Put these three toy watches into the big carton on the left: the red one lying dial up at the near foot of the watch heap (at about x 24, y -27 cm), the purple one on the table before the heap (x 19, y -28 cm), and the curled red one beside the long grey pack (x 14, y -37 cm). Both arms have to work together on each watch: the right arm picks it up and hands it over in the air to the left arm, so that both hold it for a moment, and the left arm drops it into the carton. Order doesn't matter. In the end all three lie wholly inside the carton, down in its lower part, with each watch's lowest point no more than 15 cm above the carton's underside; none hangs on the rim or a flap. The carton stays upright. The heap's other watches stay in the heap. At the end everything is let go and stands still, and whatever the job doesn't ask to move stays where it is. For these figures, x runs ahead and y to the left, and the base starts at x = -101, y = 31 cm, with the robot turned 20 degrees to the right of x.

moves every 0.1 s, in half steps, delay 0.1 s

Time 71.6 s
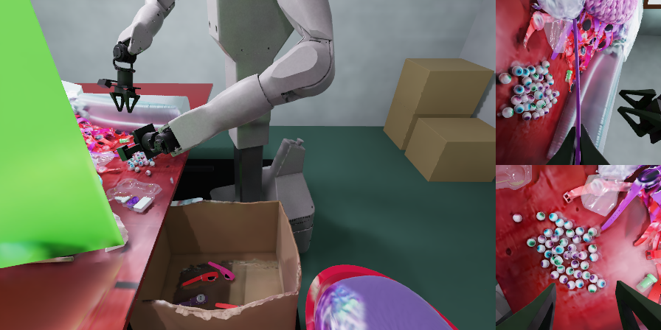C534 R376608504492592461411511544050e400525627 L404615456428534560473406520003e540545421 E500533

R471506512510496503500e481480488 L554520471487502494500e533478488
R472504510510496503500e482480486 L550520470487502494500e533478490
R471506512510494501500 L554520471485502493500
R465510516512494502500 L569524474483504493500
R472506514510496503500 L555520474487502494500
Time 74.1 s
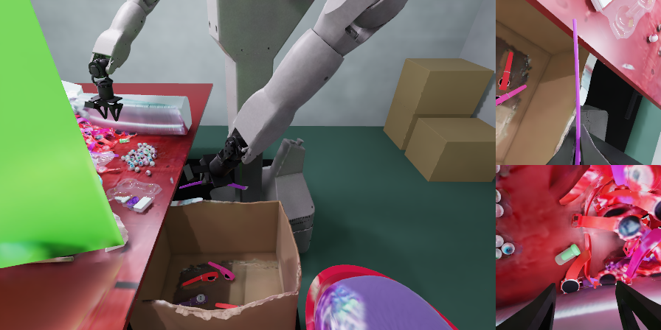C534 R350626523491600499404492527050e389515610 L469634419446579529461446574003e562503401 E500533

R497518503503498499500e508520496 L540514479489502494500
R501518504e509522497 L535512478489502496500
R504524508504498499500 L534512479490502497500
R507520511 L533512483493502496500
R503514503 L528512486493502496500
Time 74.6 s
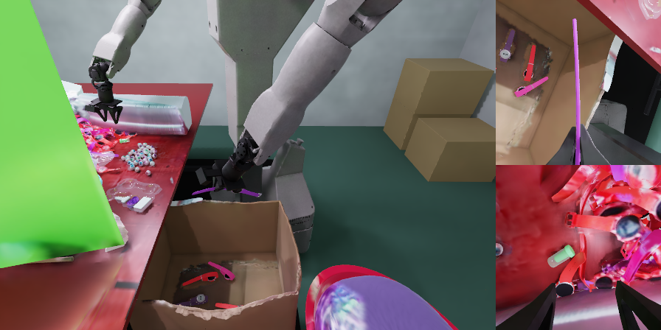C534 R349629524491600501404491525050e390517609 L476636414449583524460453579003e562498399 E500533

R500508500 L523508488494502498500e489486490
R499508502 L518508489494500498500e487488489
R501508503 L514506488
R501510503 L495498482496500501500
R502510501 L501500484496500501500
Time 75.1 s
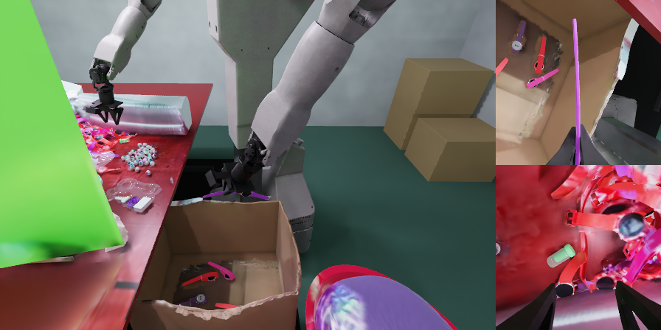C534 R349630525491600501404491525050e391518608 L482638413452585521460457581003e561496398 E500533

R502508501e507514498 L506504489
R504506499e506514500 L504504495
R506506502 L503502497
R504506506
R503504505
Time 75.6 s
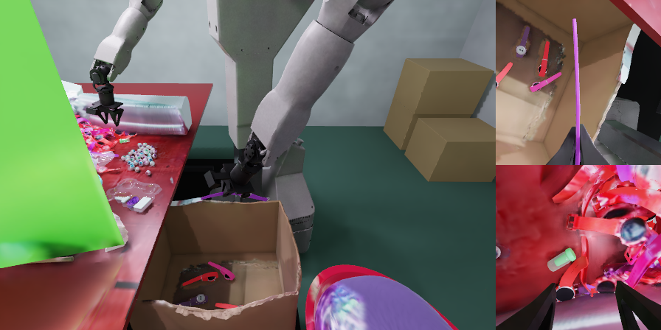C534 R349631524491600500404491525050e391519608 L482638411451585520460458581003e560495398 E500533

R501504503
hold
hold
hold
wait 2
R501512503502498501494 L497522478492502498500
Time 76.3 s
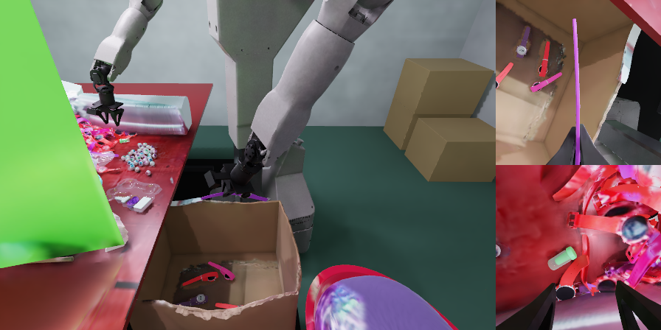C534 R349631524491600501404491525050e391520608 L482638411451585520460458582003e561496398 E500533

R502522507502498501494 L496542454487504496500
R503528505502496501493 L492556441485502495500
R504520499e520534502 L486536464492498498500
R503520497500496500492e524540504 L485536463490498499500
R511530506501498498494 L487542456489502496500
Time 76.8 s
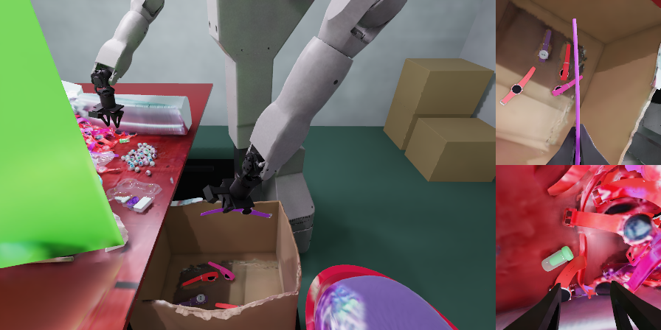C534 R348634524489599501403489521038e393523607 L482647401455588513461468586003e562506402 E500533

R514540515 L486554441485502495500
R506526508 L485536463490500499500
R498514499e516526501 L485540470492498499500
R498510493e516528501 L488552467492500498500
R503518497 L492566453490500497500
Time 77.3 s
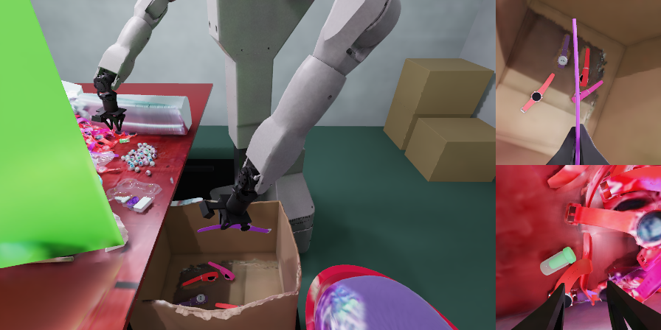C534 R348639526490599503403490521035e396527608 L482657391458591505461478589003e561515407 E500533

R512522508 L485544474
R507518504 L485544482497500501500
R499512497 L490558480496502501500
R497512495e512520495 L494574467492500498500
R498508493e513520498 L487552489
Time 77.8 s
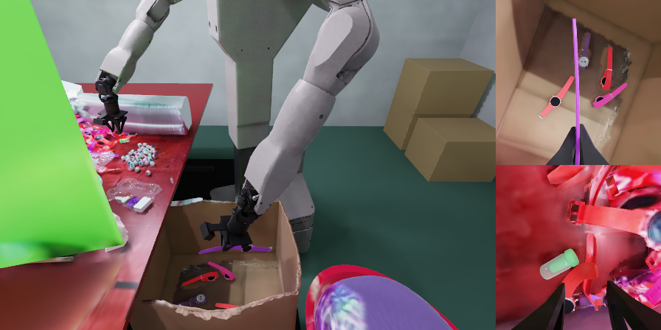C534 R349642527491600503403490521035e398530607 L483672381461592499462485591003e556530414 E500533

R505514497 L486550498e474558536
R510520501 L489560496e463566543
R503518499 L498572480
R501510496 L491556501
R500508494 L486544504
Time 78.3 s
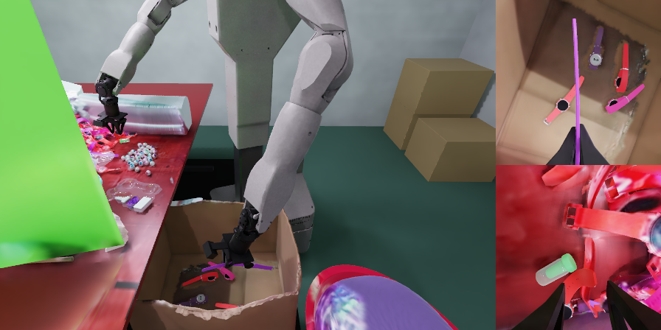C534 R349645528491600504403490522035e400533606 L484686380462593499461485591003e548544422 E500533

R499508496 L485538501
R502508494e511516497 L491536489
R504508495e513518500 L492532493
R507512498 L490526499
R506512502 L489522503
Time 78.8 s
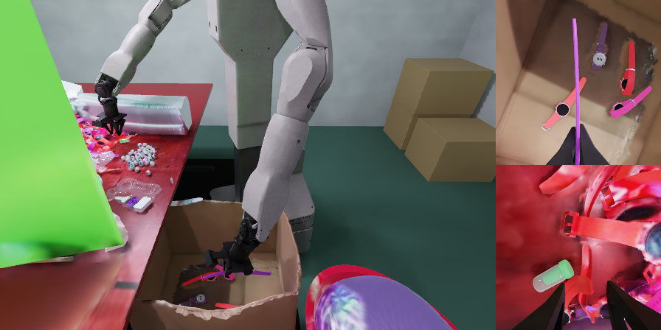C534 R349646527491600503403490521035e401534605 L483693379461592499461485591003e539551428 E500533

R501506498 L492518504
R499504496 L494518500
R499504496 L494516500
R501504496 L492516499
R501504496 L488512505
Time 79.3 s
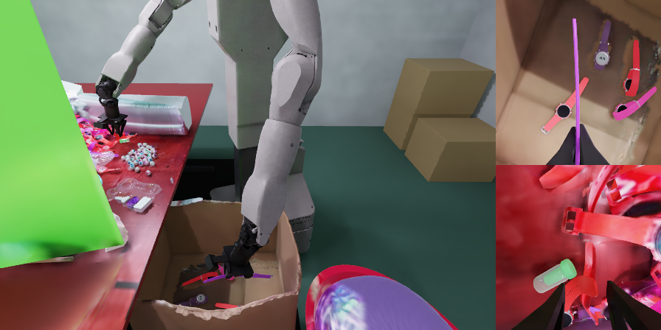C534 R349647528491600503403490522035e401535605 L484697378461592499461485591003e534555431 E500533

R501502496 L491508503
R501502496 L491502503
R501502496 L496502501
R501502496 L496502501
L496502501
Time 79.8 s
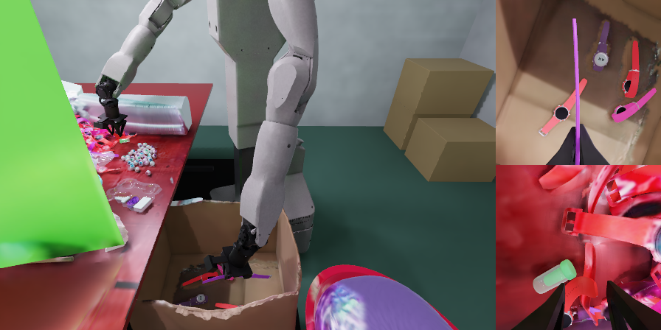C534 R349647528491600503403490522035e401535605 L483698379461592499461484591003e532556432 E500533

L496502501
L496502501
hold
hold
hold
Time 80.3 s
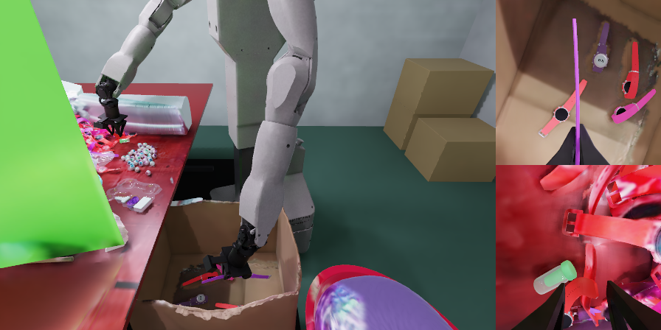C534 R349647527491600503403490522035e402535604 L482698379461592499462484591003e531556432 E500533

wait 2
R499502491
R497504484
R499502485500498500494 L502502501500500500540
R499500489500498500494 L500502500500500500540
R497498497500500500488 L500502500500500500536
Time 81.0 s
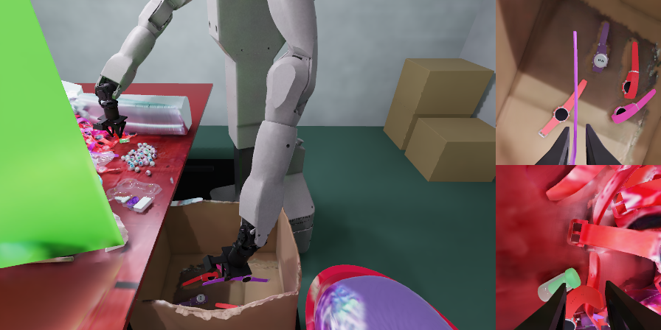C534 R350648525492600503403491521030e402536603 L482698379461592499462484591024e531556432 E500533

R494498500499500502488 L500502500500500500516
R493498502499500502488 L500502500500500500506
R493498502501500503490
R495500503502500501492
R498500499500500500494
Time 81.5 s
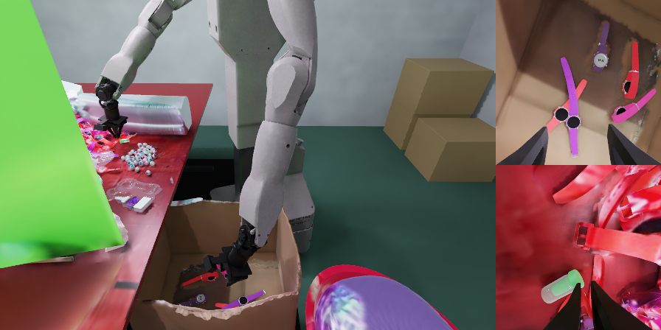C534 R350648525492600503402491520006e402536602 L482698379461592499462484591049e531556432 E500533

R496498499
hold
hold
hold
R498494493500500500504 L499476504501500503500
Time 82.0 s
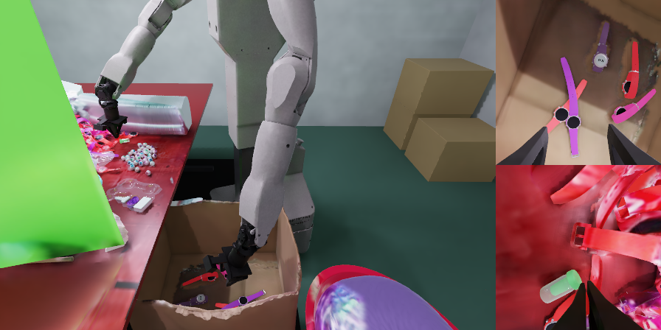C534 R349648525492600503403491520002e401535602 L482698379461592499462484591049e532555431 E500533

R498494493 L498472506
R497488489 L502450507503502505500
R498484487 L518438495501500503500
R500488487 L517452499
R496488486 L515452499502502501500
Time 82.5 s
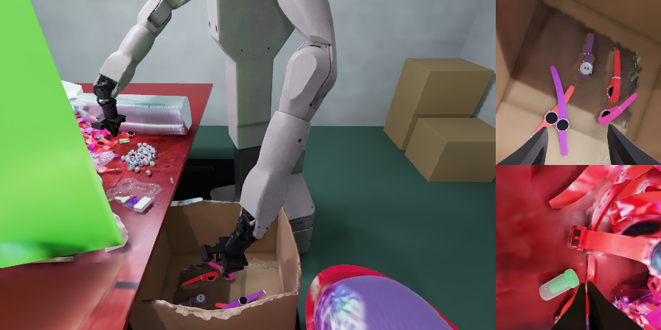C534 R349645523491600503403491520002e401535602 L479688381456590502463480591049e544548425 E500533

R497486484 L506442506503500503500
R500482481 L491424520506502508500
R499486485 L510452503
R496482486 L517454499502502501500
R498482487 L508442507503502503500
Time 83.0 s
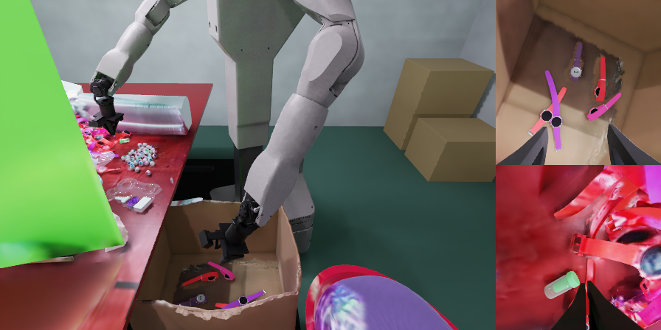C534 R348642520492600503403491520002e399532601 L479674382453588504465477591049e555536418 E500533

R497476482 L499428523506504508500e546442475
R495480484 L508454509e532462485
R495476482496500501500 L512456514505502504500
R502476486496502499500 L513450532509502505500
R506474487497502497500 L505434542510504509500
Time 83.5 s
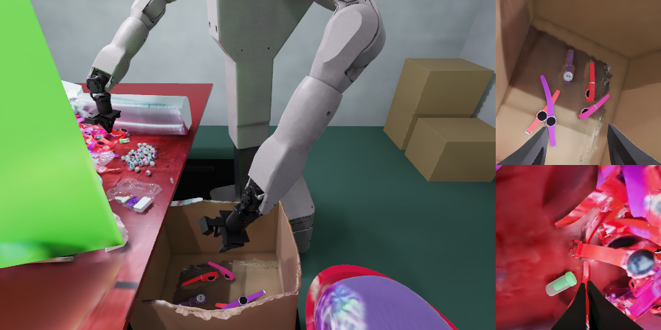C534 R349637515492600501402492521002e395526600 L478659387447584509468470590049e562524412 E500533

R495480496 L508458520503504505500
R495456490492504499500 L509456524506504508500
R502468494494504498500 L504464527506502508500
R508454494491506495500 L506442554513506513500
R505438491489506496500 L508430572515508518500
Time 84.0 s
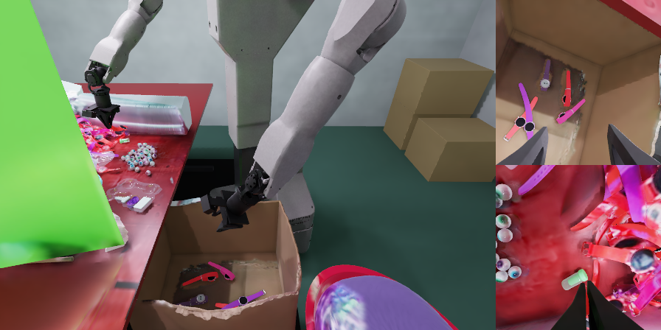C534 R349629514493600497403494524002e391520603 L477647394440578515473463589049e566512407 E500533

R519420481483506493500 L507418588518508523500
R507416483485508495500 L507424603519510525500
R509418486485508495500 L507428616522510528500
R512434481485506495500 L501446601520508523500
R518452478485506493500 L493464580515506518500e491486489
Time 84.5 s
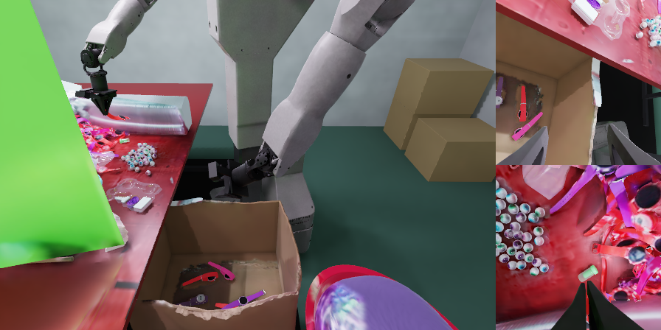C534 R354611508498599484404503529002e389513610 L476630413426561529489447584049e568501403 E500533

R520464477485506493500 L482468568513506517500e485494489
R519486487491504495500 L478474535509504511500
R523494482492504493500 L453468527506502514500
R524492472487506494500 L451474541508504515500
R527484461483506493500 L451474555511504518500e496530507
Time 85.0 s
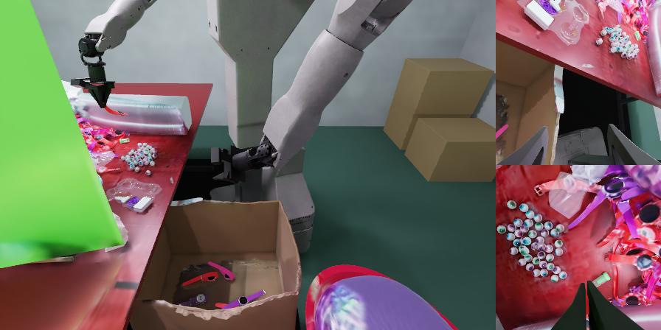C534 R357602502502596472406511533002e389513614 L471623427421548538500438579049e567501403 E500533

R521492475489504494500 L467482544511502512500e491520501
R520500477489504494500 L458486533509502511500
R524500466487506494500 L433482527506502514500
R531498457484508491500e504512493 L426484539508502515500
R524502472489504494500e498502493 L454490531507502511500
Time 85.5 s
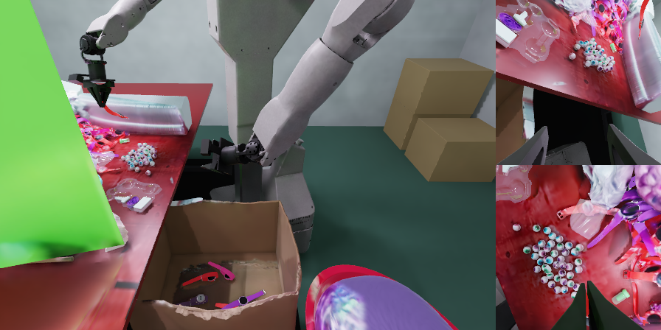C534 R361599495504593462408519536002e391516614 L462619436418537543508433574049e567508406 E500533

R523500469491502495500 L455494528508502509500
R519492460487506496500 L442496530508502509500
R523488449481508494500 L428496534507502511500
R525502468489504494500 L446492523505500510500
R531510474492502493500 L448494523506502508500
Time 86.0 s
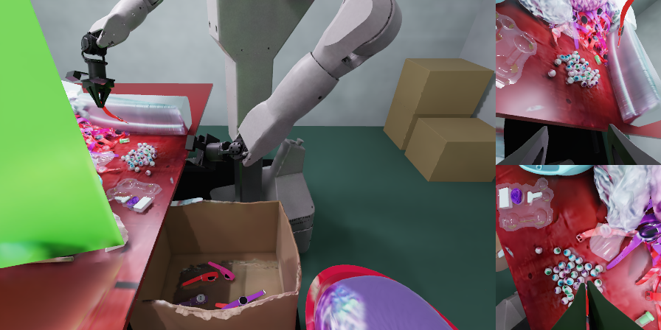C534 R365596486506587452411526537002e391518612 L448617445416527546515430569049e566520412 E500533

R528502465488506492500 L445498526506502508500
R528494452483508493500 L431498532507502511500
R523498468489504494500e502508488 L446492524507500511500
R527502469490502492500e502510488 L448492523506502508500e486548531
R524498464487504494500 L444498524506502508500
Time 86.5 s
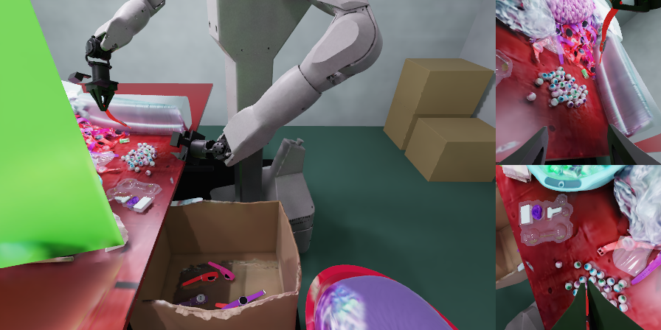C534 R372596478509582444414535538002e393522610 L435616452415518550523428565049e561533418 E500533

R525488449481508494500 L433500531507502511500
R523498468489504494500 L449494528508500509500
R518510489 L448492525506502508500
R510510501 L441494525505502510500
R504504501 L431500530507502511500
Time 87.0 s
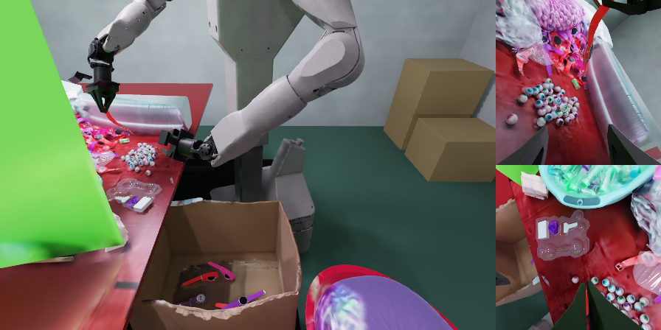C534 R374594471509577436416540537002e394524608 L424616457415511552528426561049e556542424 E500533

R502504501 L448492525506500508500
R501504503 L449494528504502506500
R502504501 L445496526504502506500
R502504501 L440502531504502506500
R502504501 L450492526504500506500e468536534
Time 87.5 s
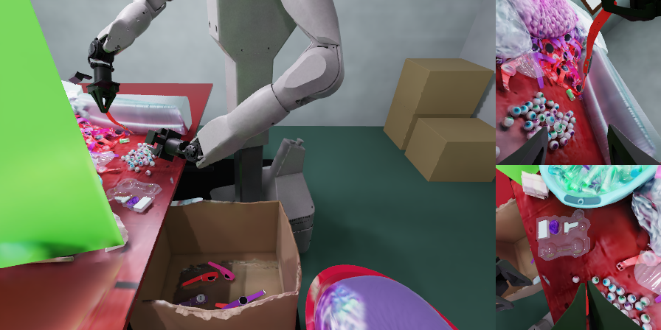C534 R374594471509577437416540537002e394524608 L412616464415504553533426558049e548550430 E500533

L458494524e476528528
L465498518
L472508520
L473502512
L474498508
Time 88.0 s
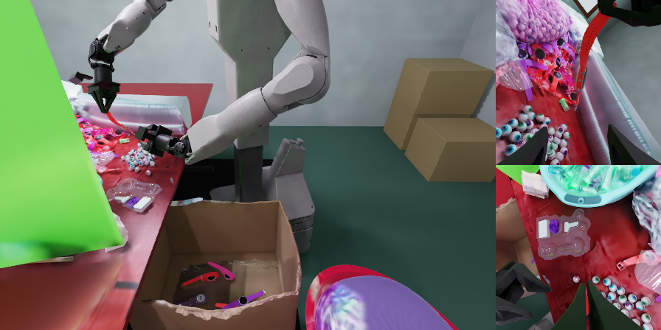C534 R374594471509577437416541537002e394524608 L402615470416501554535425556049e541556436 E500533

L480500508499500502500
L487504508
L487504508
L487502508
L485502508
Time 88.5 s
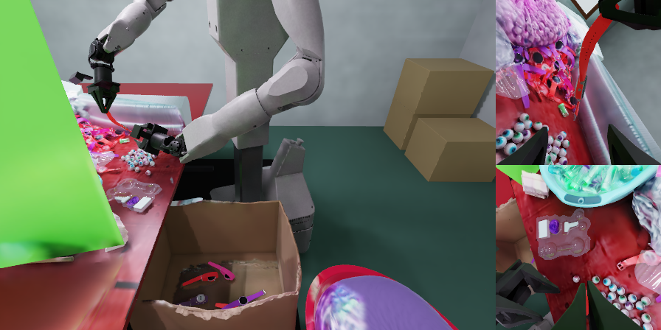C534 R374594471509577437416541537002e394524608 L398614472416500554536426556049e538558437 E500533

L491502503
L496504501
L501504498
L501504498
L501504498
L501504498
hold
L474502515503500499500
L455502528
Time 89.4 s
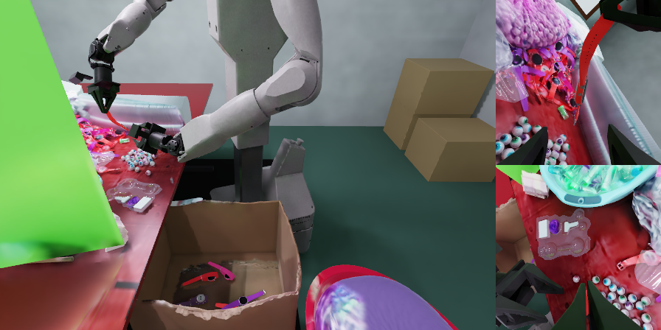C534 R374594471509577437416541537002e394524608 L396615473416501554535425556049e536559439 E500533

L455498528
L462492526
L469498519
L470502515
L476500509
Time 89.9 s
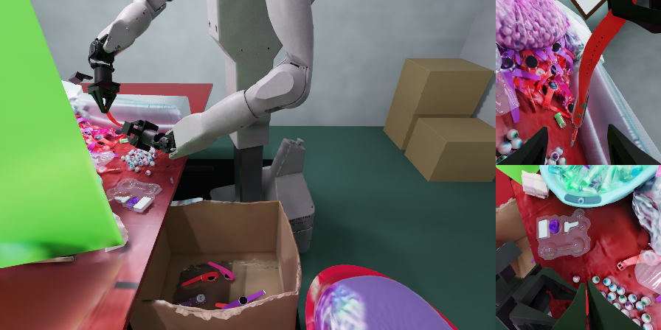C534 R374594471509577437416541537002e394524608 L387615478416500554535425556049e530562442 E500533

L482498511
L486502512
L484504510
L484502510
L484500510
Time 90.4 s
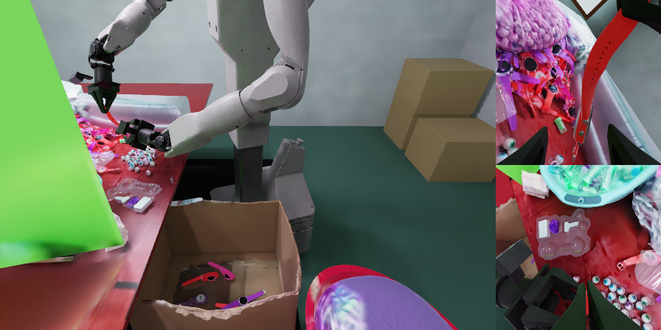C534 R375594471509577437416541537002e394524608 L384615481416500554536425556049e527564444 E500533

L485500508
L487502506
L492502504501502498494
L497502501501500498494
L498500499500500500488e502506507
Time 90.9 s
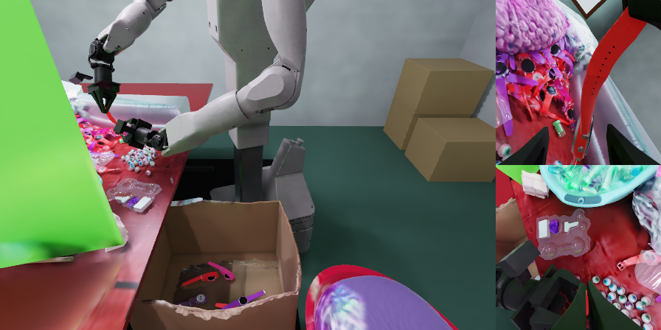C534 R375594471509577437416541537002e394524608 L382615482416500554536425555046e524564445 E500533

L500500500500500500488
L500500500500500500488
L503504503500500500488
L504504501500500500488
L502502501500500500488
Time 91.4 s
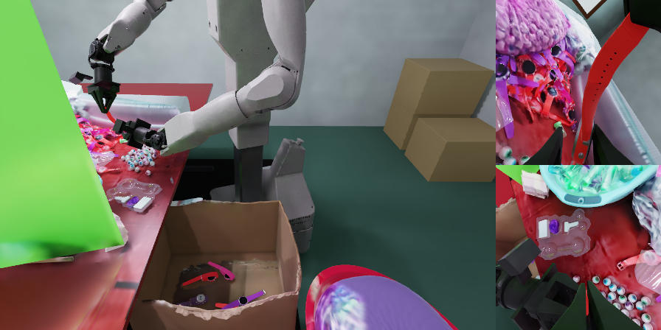C534 R375594471509577437416541537002e394524608 L381615482416501554535425556019e524565446 E500533

L500502500500500500489
L499502497500500500491
L497500497500500500491
L497500497500498500492
L497500497500498500495
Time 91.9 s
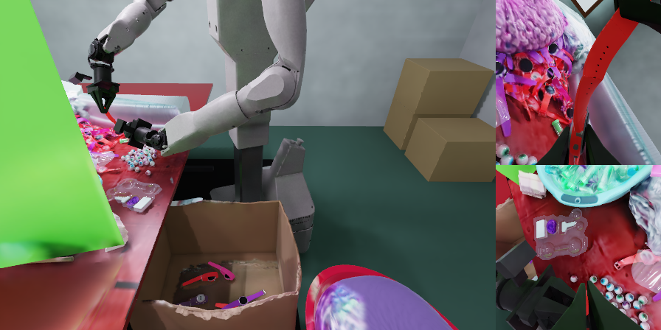C534 R373594472508577437416540538002e394524608 L382614483417500556537425555013e524565446 E500533

L497502497500498500495
L497502495500498500504
L497502495
L497502495
L499502497
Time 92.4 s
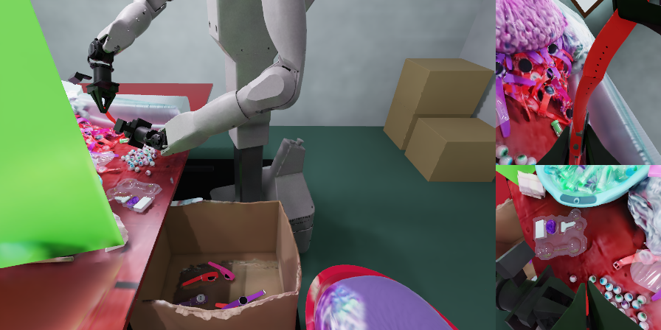C534 R373594472508577437416540538002e394524608 L381614483417500555537425555013e524565446 E500533

L499504497
L499504497
L499504497
L501504498
L501504498
L501504498
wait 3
R500502500500500500530
R500502500500500500530
R496504501501500503520 L504498508499504502504
R490506505 L505492516501506503500
R492504504 L505496512
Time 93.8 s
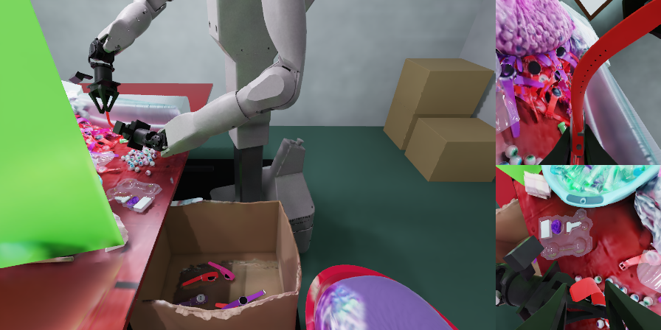C534 R375593471510576436417542537032e394524608 L381616481415501553534425557011e524565446 E500533

R492504504 L501496509
R495504503 L501498504
R494482519
R495458536
R493454542 L526502485
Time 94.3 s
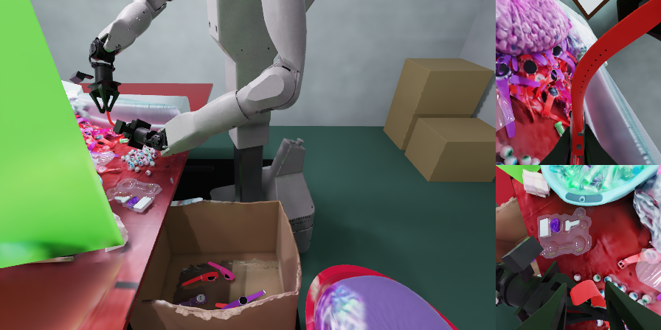C534 R376592473510577437416541536032e394524609 L381615482416501554535425556011e525565446 E500533

R479456537 L550502468
R485468527 L561508461
R498482512 L563518453494498492500
R499494502e491484503 L563518453493496489500
Re490484499 L565512454491496489500
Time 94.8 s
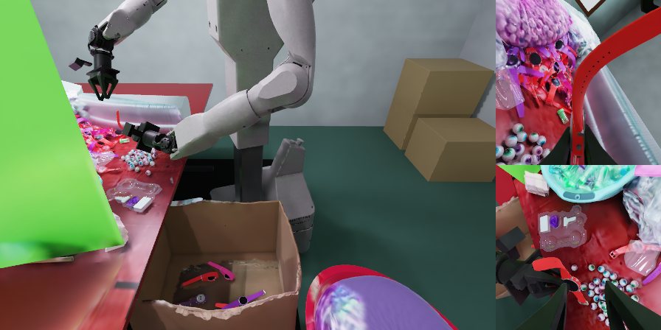C534 R374586480510578438417541538032e393519618 L393615475416504554534425557011e534561441 E500533

R497494497 L543512465494496492500
R494488494 L545516466493498489500e542482486
R497494495 L550516462492496487500e547478484
L560514456490494486500
L553522467494496487500
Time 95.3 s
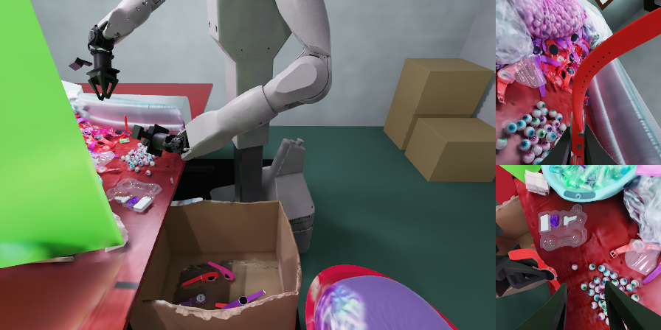C534 R373585480509577437416540537032e392518617 L405617466415515551525427563011e545554435 E500533

L553522467494498487500
L553518458490496486500
L559514454488496486500
L547514458491496489500
L550518464494496487500
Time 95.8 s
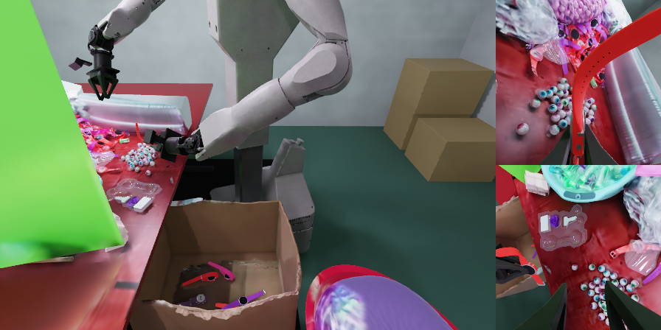C534 R373585480509577437416540538032e392518617 L416621458416526548517429569011e554547429 E500533

L554518463492494485500
L564518458490496484500e543462483
L550518464491498489500e531472489
L549518465491496489500
L557520468492496485500
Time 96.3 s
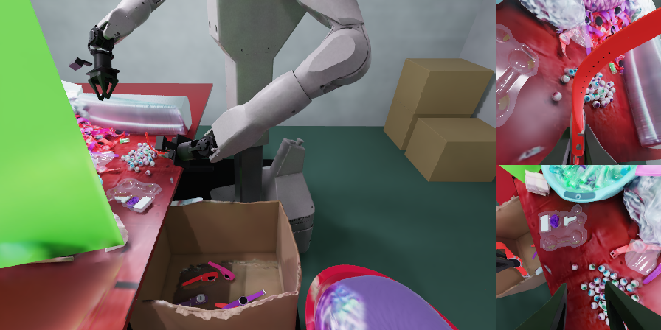C534 R373585480509577437416540537032e392518617 L428624449418538542507433574011e561538424 E500533

L562516457490496484500
L550516462492498487500
L550516464491496489500
L553516458490496486500
L561516455490496484500
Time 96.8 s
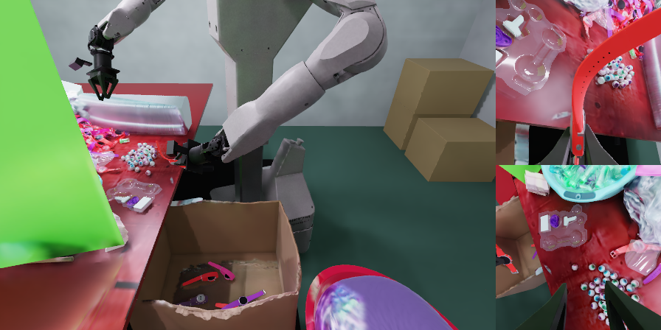C534 R373585480509577437416540537032e392518617 L441627440421550537497438579011e567529419 E500533

L549516465492498487500e520472490
L548514463491496489500e521474494
L553516465492494487500
L567520463490496484500
L554518469492498487500
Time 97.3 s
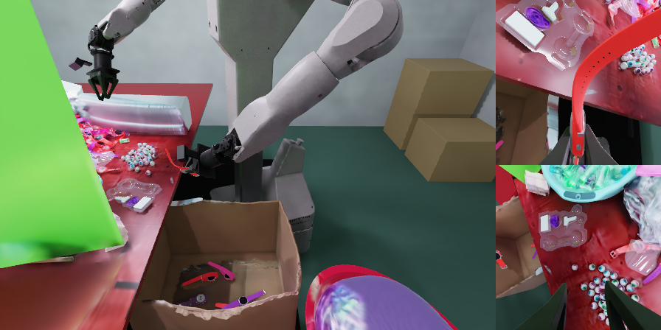C534 R373585480509577437416540537032e392518617 L454631431427561531488445583010e571521415 E500533

L546516462491496489500
L550518455492496487500
L557520447488496486500
L549520465491498489500
L546524462493496489500
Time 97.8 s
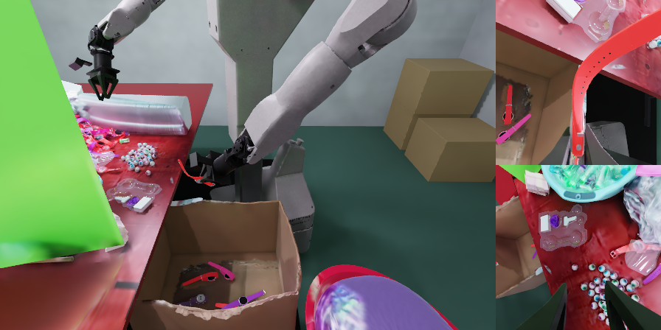C534 R373585480509577437416540537032e392518617 L464633424433569525482452586010e572513412 E500533

L548530457492494487500e491478482
L553534446488494486500e488476479
L541526459491498489500
L529528457492498491500
L534540454490496491500
